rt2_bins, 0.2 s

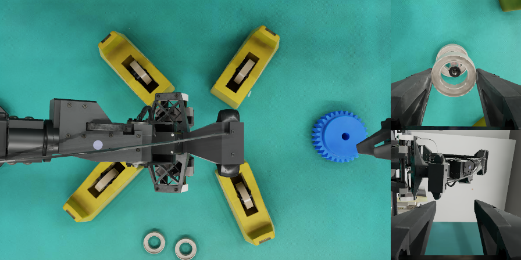R -14 -226 235, -25 96 12, -7 -14 99, 37. L -7 34 77, 0 -24 -97, -100 -1 0, 39. Camera -1 13 722, 2 0 -100, 1 -100 0

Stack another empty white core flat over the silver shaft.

0 128 128 128 128 128 128 111 127 130 124 128 128 128 130
